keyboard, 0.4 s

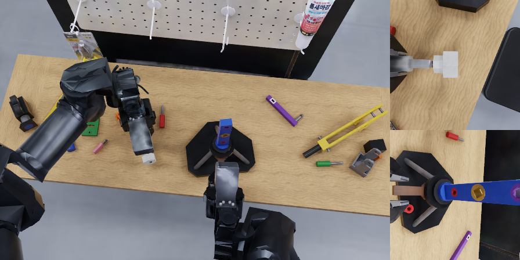R 66 931 235, 3 68 74, 100 -1 -3, 26. L -140 981 371, 3 99 -11, -96 0 -28, 20. Camera 1164, 0 93 36, 100 0 0

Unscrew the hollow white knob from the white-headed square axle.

R> a33 r13 i3 q5 j14 z7 L> d2 r30 s9 k2 q13 l9 x20
